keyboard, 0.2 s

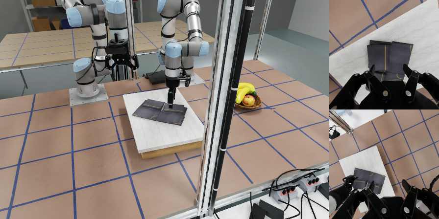R -193 467 973, 2 99 -10, -100 2 5, 88. L 38 661 1049, 0 100 1, -17 0 -99, 88. Camera 815, 0 55 83, 100 0 0

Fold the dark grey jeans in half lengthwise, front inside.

R> d12 f16 w6 i1 e9 l1
